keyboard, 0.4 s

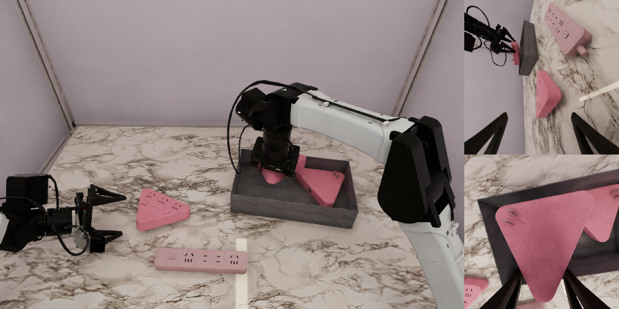R 108 518 561, 8 95 30, 94 3 -34, 58. L -254 556 448, 85 35 40, -19 90 -38, 91. Camera 632, 1 64 77, 100 -1 0

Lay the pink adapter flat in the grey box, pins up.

R> a19 f23 w16 i3 q1 x41 L> d5 f17 i2 q1
